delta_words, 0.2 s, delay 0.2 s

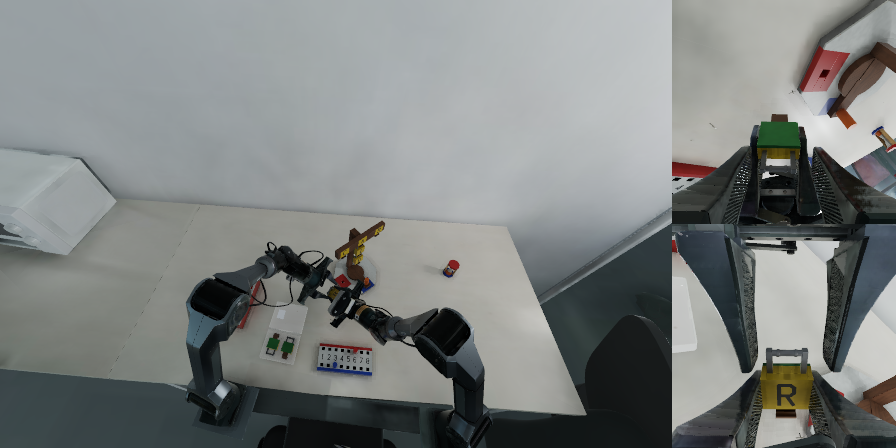R 14 849 387, -61 43 67, 54 -39 74, 33. L -5 823 391, 61 79 -3, 54 -39 75, 49. Camera 917, 2 78 63, 100 -2 0

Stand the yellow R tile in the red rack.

R close 11 L down 1 near 1 tipaway 0 close 31
